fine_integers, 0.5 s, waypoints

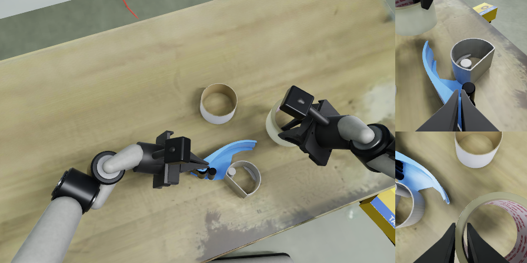R 448 -42 100, 28 51 -81, 86 -51 -2, 12. L 402 123 64, -8 -91 -40, -99 10 -4, 3. Camera 252 166 726, 32 -5 -95, -7 -100 4
44813,-4162,10010,-23737,-13365,-7430,1180,40244,12271,6391,14016,-15902,9644,273

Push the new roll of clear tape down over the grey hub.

33427,7409,12188,-24588,-14534,-8372,0,39554,12623,5315,14210,-15853,9305,260
